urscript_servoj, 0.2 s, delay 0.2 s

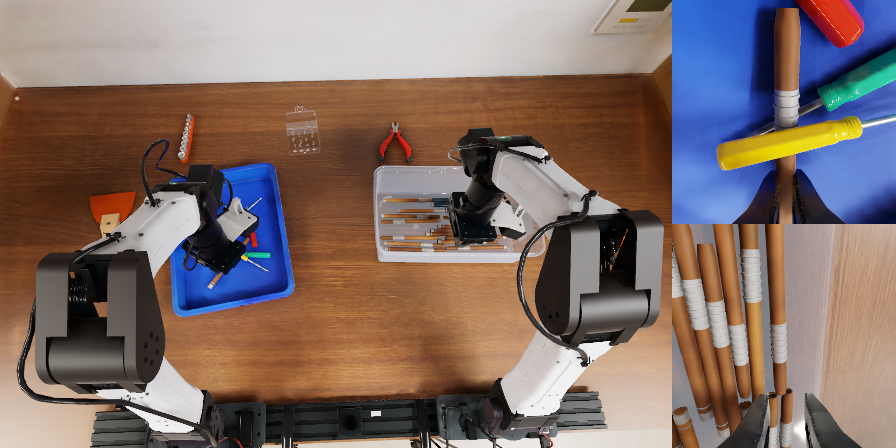R joints 3 115 80 -66 -1 94, 320 -231 49, -20 1 -98, -98 2 20, 18. L joints -2 106 63 -52 0 31, 290 239 20, -12 -1 -99, -54 -84 7, 8. Camera 67 30 794, 37 -2 -93, -3 -100 1
servoj([0.0543, 2.0041, 1.3933, -1.1518, -0.0234, 1.6364]) # right
rq_move(207) # right
servoj([-0.0368, 1.8444, 1.1070, -0.9055, 0.0033, 0.5483]) # left
rq_move(234) # left

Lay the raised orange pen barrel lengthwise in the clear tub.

servoj([0.0663, 1.7391, 1.3779, -1.1418, -0.0284, 1.6365]) # right
rq_move(206) # right
servoj([-0.1043, 1.9736, 1.3756, -1.1933, -0.1281, 0.4619]) # left
rq_move(255) # left
